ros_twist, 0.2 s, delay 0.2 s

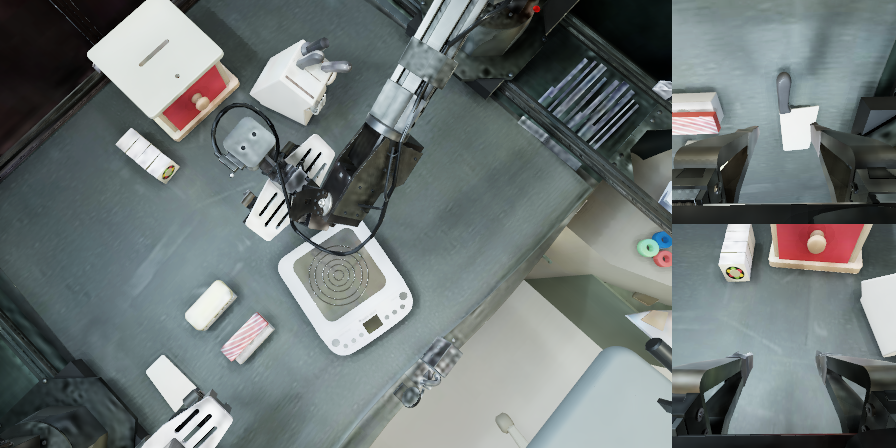R 66 -20 82, 66 11 -74, 12 -99 -4, 53. L -95 291 73, 18 0 -98, 3 100 0, 45. Camera -137 24 710, 12 -11 -99, -72 -69 -1

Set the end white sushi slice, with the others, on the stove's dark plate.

right_twist: {linear: {x: 0.062, y: 0.057, z: -0.004}, angular: {x: -0.02, y: -0.09, z: 0.02}}
right_gripper: {position: 0.052}
left_twist: {linear: {x: 0.000, y: 0.000, z: 0.000}, angular: {x: 0.00, y: 0.00, z: 0.00}}
left_gripper: {position: 0.045}
